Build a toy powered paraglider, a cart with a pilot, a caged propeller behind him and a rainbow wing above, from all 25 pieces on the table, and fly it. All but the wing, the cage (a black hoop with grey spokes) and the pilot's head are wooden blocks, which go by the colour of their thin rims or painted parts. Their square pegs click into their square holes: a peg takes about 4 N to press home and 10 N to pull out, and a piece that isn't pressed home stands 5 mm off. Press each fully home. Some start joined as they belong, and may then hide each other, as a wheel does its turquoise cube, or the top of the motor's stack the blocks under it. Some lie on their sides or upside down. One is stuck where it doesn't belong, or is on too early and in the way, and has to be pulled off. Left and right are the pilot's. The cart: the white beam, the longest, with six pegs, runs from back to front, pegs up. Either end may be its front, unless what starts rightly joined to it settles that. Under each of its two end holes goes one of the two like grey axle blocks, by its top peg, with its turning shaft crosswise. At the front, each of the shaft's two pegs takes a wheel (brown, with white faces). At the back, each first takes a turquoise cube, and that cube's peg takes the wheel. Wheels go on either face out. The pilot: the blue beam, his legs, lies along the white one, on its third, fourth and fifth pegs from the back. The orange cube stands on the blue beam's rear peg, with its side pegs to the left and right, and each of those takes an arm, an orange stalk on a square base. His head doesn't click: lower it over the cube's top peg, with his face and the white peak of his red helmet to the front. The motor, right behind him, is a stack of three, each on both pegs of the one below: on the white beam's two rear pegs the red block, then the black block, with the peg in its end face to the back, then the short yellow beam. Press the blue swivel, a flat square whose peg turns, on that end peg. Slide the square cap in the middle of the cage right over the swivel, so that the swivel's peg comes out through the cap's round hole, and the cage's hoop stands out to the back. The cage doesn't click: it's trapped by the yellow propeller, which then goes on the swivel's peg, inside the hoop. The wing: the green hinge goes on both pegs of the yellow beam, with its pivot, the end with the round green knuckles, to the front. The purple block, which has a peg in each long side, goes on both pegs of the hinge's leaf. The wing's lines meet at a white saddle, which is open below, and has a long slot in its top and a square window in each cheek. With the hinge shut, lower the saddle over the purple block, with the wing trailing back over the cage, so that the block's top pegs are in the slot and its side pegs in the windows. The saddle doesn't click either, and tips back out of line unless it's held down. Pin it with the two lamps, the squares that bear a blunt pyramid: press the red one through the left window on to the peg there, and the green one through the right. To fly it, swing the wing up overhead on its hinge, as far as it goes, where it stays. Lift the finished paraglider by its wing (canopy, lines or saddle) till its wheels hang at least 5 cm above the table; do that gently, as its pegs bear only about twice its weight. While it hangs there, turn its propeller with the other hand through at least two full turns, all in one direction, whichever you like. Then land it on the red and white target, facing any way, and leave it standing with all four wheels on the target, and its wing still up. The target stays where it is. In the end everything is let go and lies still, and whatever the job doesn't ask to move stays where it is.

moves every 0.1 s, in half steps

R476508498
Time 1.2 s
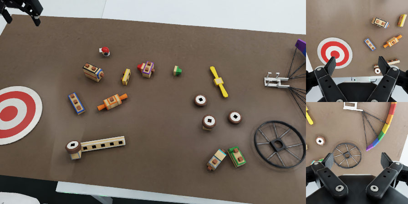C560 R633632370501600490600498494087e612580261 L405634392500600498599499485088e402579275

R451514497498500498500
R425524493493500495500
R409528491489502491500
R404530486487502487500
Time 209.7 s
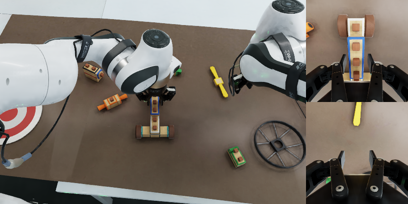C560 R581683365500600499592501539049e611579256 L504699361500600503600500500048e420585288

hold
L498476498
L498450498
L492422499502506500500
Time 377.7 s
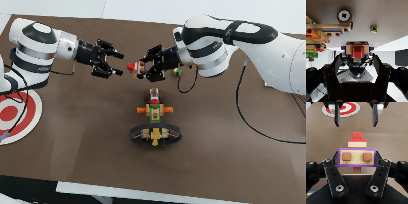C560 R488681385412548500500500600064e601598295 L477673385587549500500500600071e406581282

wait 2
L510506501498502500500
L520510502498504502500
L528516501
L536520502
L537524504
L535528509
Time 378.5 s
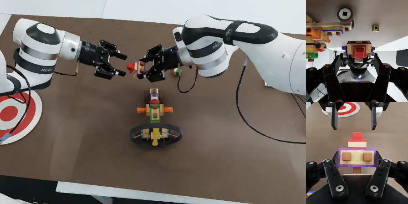C560 R488681385412548500500500600064e601598295 L480673384587549499501500600071e406581282

L529528509
L527528511
L527526511
L527526511
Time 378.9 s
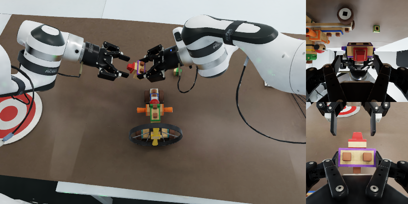C560 R488681385412548500500500600064e601598295 L482675383587549499501500600071e407581283

L523522512
L517518512
L513516513
L512516515
L512516515
L512516515
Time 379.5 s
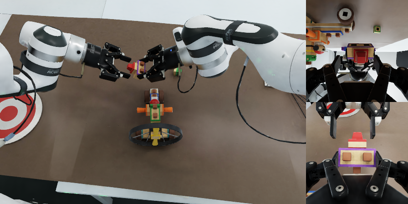C560 R488681385413548500500500600064e601598295 L483676383587549499501501600071e408581284

L511514513
L511510513
L509504509
L505500506
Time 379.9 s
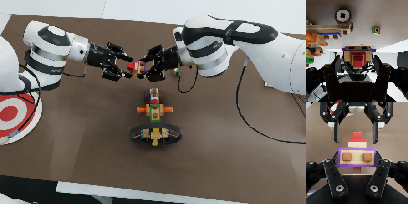C560 R488681385413548500500500600064e601598295 L485678385587550498502501600071e409582286

hold
L498496498
L498496496
L498496496
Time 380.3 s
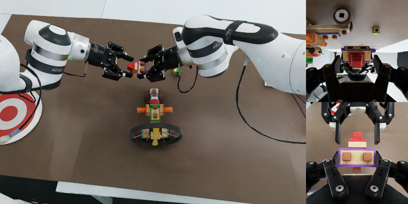C560 R488681385413548500500500600064e601598295 L485678386587550498502500600071e409582287

L498496496500500500460
L498496496500500500460
L498496496500500500460
L498496496500500500460
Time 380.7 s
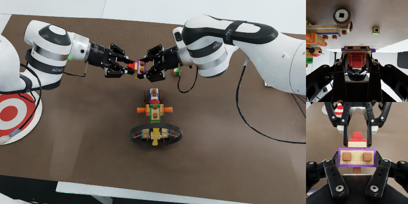C560 R488681385413548500500500600064e601598295 L485678386587550498502500600036e409582287

L498496496500500500460
L498496496500500500469
L498496496500500500469
L498498496500500500469
L496498496
L498498496
L496500496
L498500496
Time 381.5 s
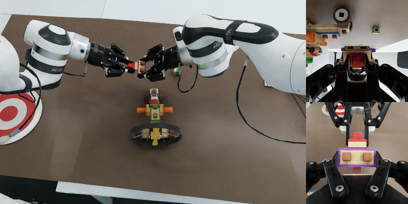C560 R488680385413549500500500600064e601598295 L485678386587550499502500600031e409582286

R500502496 L496500496
L496500496
L498500496
hold
hold
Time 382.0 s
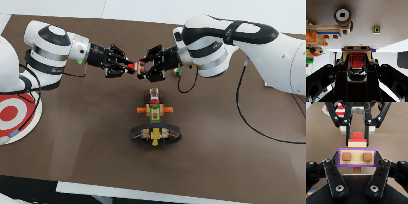C560 R488680385413549500500500600064e601598295 L485678385587550498502500600031e409582286

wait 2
R510508503 L490496503
R517514504 L482490504500498500490
R525520506 L477486506
R533524507 L469482507502498498490
R541530508500502498490 L461478510
R549538511 L455476513502496498490
R550538513 L455476515
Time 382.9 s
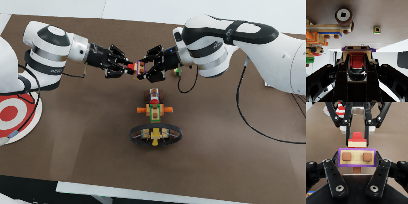C560 R488680384412548499499501600064e601598295 L485677384587550498502501600031e409582286

R556542514 L449472515
R562546516500504496490 L445470518504494498490
R566550515499504494490 L440468518504494500490
R570554517499504494490 L436466521504494500490
R576556518499506494490 L432464523504494500490
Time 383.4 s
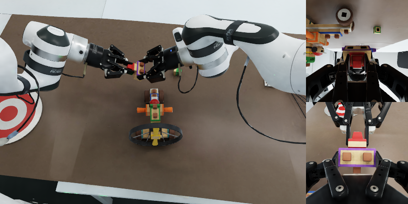C560 R487680384412548498499501600064e601598295 L484677384587549498502501600031e408582285

R580560520499506494490 L428462525504494500490
R583562522499506492490 L426462526504494500490
R583562522501506492490 L428462525504494500490
R583562522501506492490 L428464525504494500490
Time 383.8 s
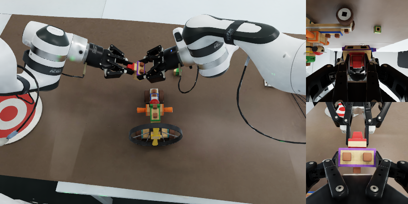C560 R487680384412547498498502600064e601598295 L484677384587549498502501600031e408582285

R583564522501506492490 L428464525504492500490
R581564522501506492490 L428464525504494500490
R558544514 L447472513
R508508503 L489492493
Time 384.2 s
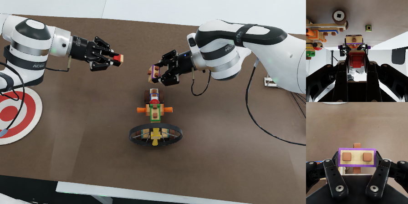C560 R502690387415552501503503600064e605598295 L472670389588548504497497600031e405581282

R472484497504496504490 L521512488
R461478494502496504490 L531522489
R468482499 L526520495
R483488508 L515516507
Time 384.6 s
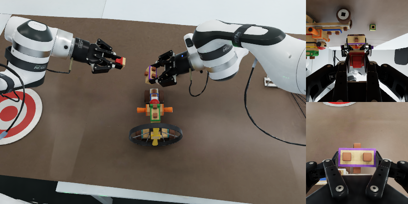C560 R498688385414551500500501600064e604598295 L475671385588548501500499600031e405580281

R495494511 L505512514
R503500512 L500508516
R505504510 L500504516
R505506508 L499498514
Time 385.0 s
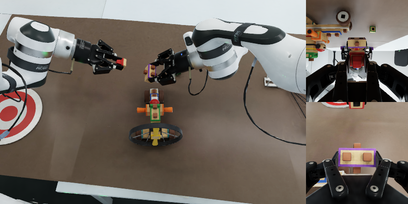C560 R498687386414551500501501600064e604598295 L475673386587549501499499600031e406581282

R502504504 L501498510
R498504502 L501498506
R496502500
R496502500
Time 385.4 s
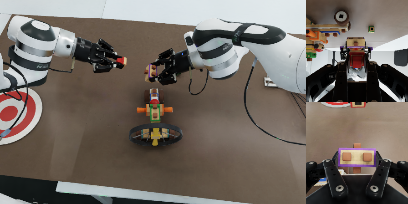C560 R498688386414551500501501600064e604598295 L475673387587549501499499600031e406581283

R496502500
R496502500
R496502502
hold
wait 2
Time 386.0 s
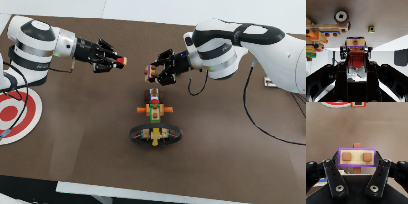C560 R498688386414551500501502600064e604598295 L475673387587549501499499600031e406581283

hold
hold
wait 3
R503480486502500496490
R503462474501498494490
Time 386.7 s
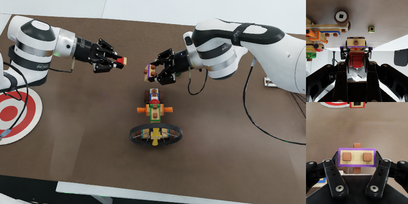C560 R498688387414550500501502600064e604598295 L475673387587549501499499600031e406581283

R507430449500498484490
R512402424501498474490
R520386396503496466490
R530382374502494460490
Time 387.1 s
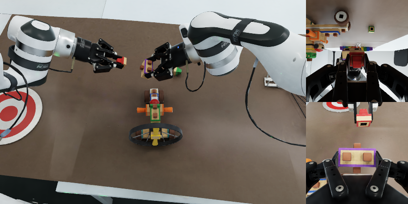C560 R495674381417556500501501600064e601592286 L475673387587549501499499600031e406581283

R540394359502494456490
R548408355502496456490
R550434362502498458490
R553454372502498462490
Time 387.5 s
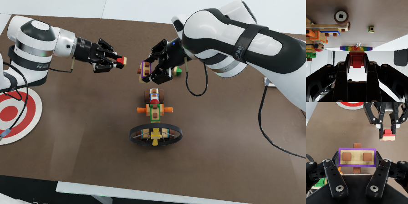C560 R495658364427569498499501600064e598582265 L475673387587549501499499600031e406581283

R553470384500498464490
R553488388501498466490
R551502390501500468490
R550510395501500470490
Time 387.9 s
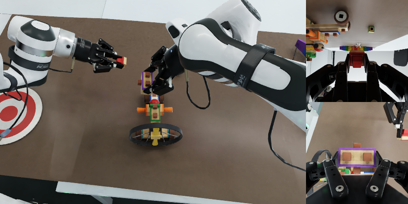C560 R496653350436577497497501600064e596579250 L475673387587549501499499600031e406581283

R549530411501500472490
R547542431501500474490
R547550447502500478490
R542550460502500480490
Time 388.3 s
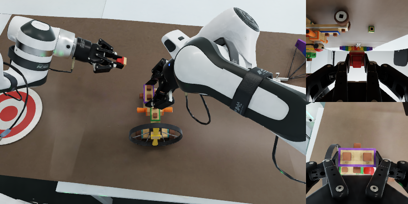C560 R498657341442581496496502600064e596578243 L475673387587549501499499600031e406581283

R539542470502502484490
R534536478503502486490
R533532485505504487490
R531532487505502489490
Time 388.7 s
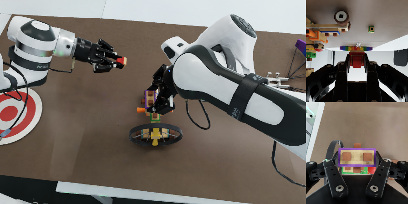C560 R499661340444582495496503600064e596578243 L475673387587549501499499600031e406581283

R529532487505502489490
R529532487505502489490
R527528489505502489490
R525524489505500491490
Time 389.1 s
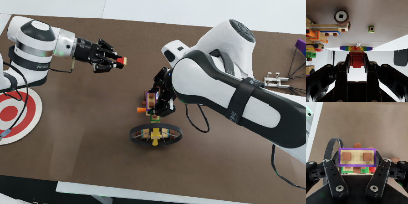C560 R499663339444583496497502600064e595578242 L475673387587549501499499600031e406581283

R525518489503500492490
R523516490503500492490
R523514492503500492490
R523514492503500492490
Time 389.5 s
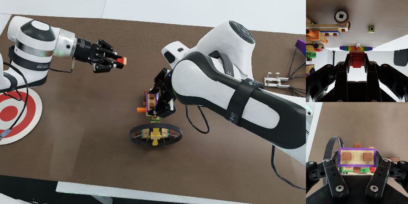C560 R500664339445583496497502600064e595578242 L475673387587549501499499600031e406581283

R521512492503500494490
R517506492503500494490
R514500495504500496490
R510496497
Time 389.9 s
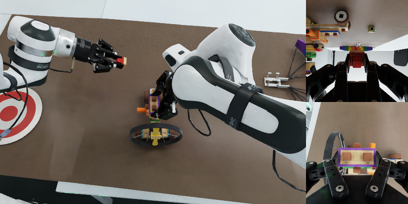C560 R502666338447585497496501600064e595578241 L475672387587549501499499600031e406581283

R506496499
R504498500
hold
hold
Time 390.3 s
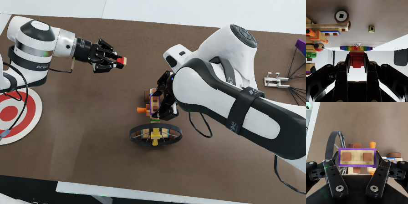C560 R502665338448585498497500600064e595578239 L475672387587549501499499600031e406581283

hold
hold
hold
hold
R496500500
R496500500
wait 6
R496502500
R498504502500500498490
R498506502
R498506502
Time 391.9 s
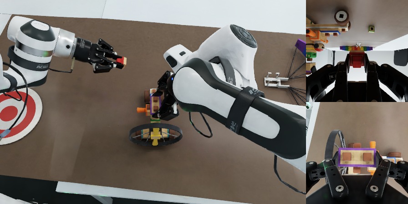C560 R503666338448585498497501600064e595578239 L475672387587549501499499600031e406581283

R498506502
R498506504
R498506504
R498506504
R498504504
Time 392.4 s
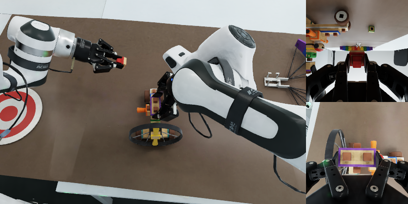C560 R503667337449586497496501600064e595578240 L475672387587549501499499600031e406581283

R499502506
R499500506
R498500504
R498502502
